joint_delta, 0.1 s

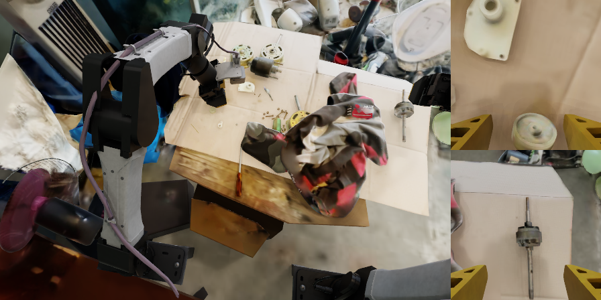R joints -24 105 80 -32 -8 -14, 438 -392 146, 56 -8 -82, -13 -99 1, 57. L joints -7 139 112 -56 21 68, 485 110 25, 8 -37 -93, -97 -23 1, 53. Camera 69 -10 618, 36 13 -92, 15 -99 -8

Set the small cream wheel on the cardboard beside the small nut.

R500500500500500500501 L498497486506492496501
